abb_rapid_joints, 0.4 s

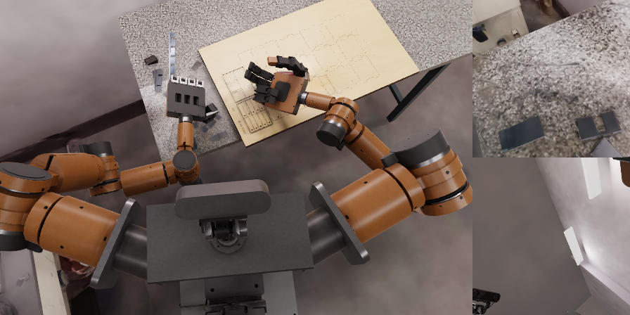R joints 112 -93 68 99 15 -50 -26, 497 -149 210, 20 52 83, 7 -85 52, 57, tips -96 -73 150, -108 -131 153, -84 -149 151, -37 -90 44, -19 -109 35. L joints -116 -103 -35 68 -112 76 -71, 458 104 31, 2 13 -99, 85 51 8, 16, tips -96 81 142, -91 106 140, -56 108 137, -37 91 42, -19 109 34. Camera -159 -22 1264, 31 -1 -95, -9 -100 -1
T_ROB_R: MoveAbsJ [112.2,-93.3,67.8,98.5,15.2,-50.2,-26.3], vmax, fine, tool0;
T_ROB_R: g_MoveTo 56.8;
T_ROB_R: Set_thumb [-96.4,-72.8,150.1];
T_ROB_R: Set_index [-108.3,-130.7,152.7];
T_ROB_R: Set_middle [-83.8,-148.7,151.1];
T_ROB_R: Set_ring [-36.7,-90.1,43.9];
T_ROB_R: Set_little [-18.8,-108.8,35.3];
T_ROB_L: MoveAbsJ [-116.0,-102.5,-35.2,68.4,-112.1,76.3,-70.6], vmax, fine, tool0;
T_ROB_L: g_MoveTo 16.3;
T_ROB_L: Set_thumb [-95.5,81.0,141.8];
T_ROB_L: Set_index [-90.7,105.7,140.4];
T_ROB_L: Set_middle [-56.3,108.4,137.2];
T_ROB_L: Set_ring [-37.0,90.5,42.2];
T_ROB_L: Set_little [-18.8,109.2,33.8];

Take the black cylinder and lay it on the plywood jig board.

T_ROB_R: MoveAbsJ [112.1,-91.2,65.7,98.4,15.1,-48.7,-23.6], vmax, fine, tool0;
T_ROB_R: g_MoveTo 55.3;
T_ROB_R: Set_thumb [-96.4,-73.6,149.4];
T_ROB_R: Set_index [-108.9,-131.4,152.7];
T_ROB_R: Set_ring [-37.1,-90.4,43.2];
T_ROB_R: Set_little [-18.8,-108.9,35.3];
T_ROB_L: MoveAbsJ [-118.2,-101.8,-32.7,69.2,-115.2,78.8,-70.2], vmax, fine, tool0;
T_ROB_L: g_MoveTo 15.3;
T_ROB_L: Set_thumb [-95.2,80.9,141.9];
T_ROB_L: Set_index [-90.7,105.8,140.7];
T_ROB_L: Set_ring [-36.8,90.5,42.7];
T_ROB_L: Set_little [-18.7,109.2,34.3];
